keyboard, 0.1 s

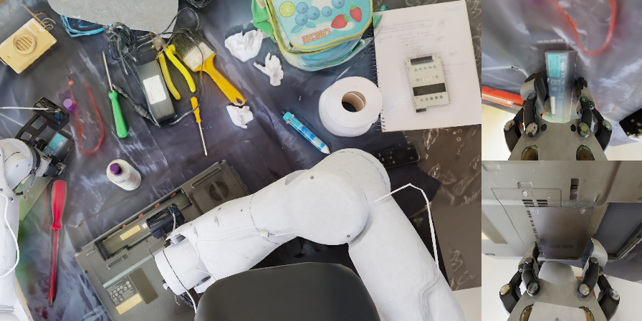R -77 1236 6, 0 100 0, 84 0 54, 87. L -410 1274 227, 10 97 20, 85 2 -53, 56. Camera 1286, 0 99 17, 100 0 0

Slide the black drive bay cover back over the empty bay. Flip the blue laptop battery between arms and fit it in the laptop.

R> f2 L> x2
